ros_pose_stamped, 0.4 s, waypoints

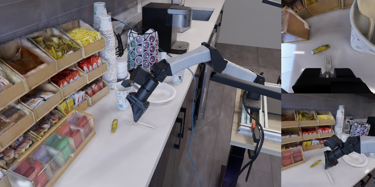R 479 400 23, 46 37 -81, 6 -92 -38, 6. Camera 119 1219 681, 33 -80 -50, -92 -38 0
pose: {position: {x: 0.4795, y: 0.4001, z: 0.0234}, orientation: {x: -0.951, y: 0.016, z: -0.236, w: 0.197}}
gripper: {position: 0.0061}

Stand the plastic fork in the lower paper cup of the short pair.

pose: {position: {x: 0.4780, y: 0.3987, z: 0.0199}, orientation: {x: -0.952, y: 0.017, z: -0.234, w: 0.197}}
gripper: {position: 0.0215}
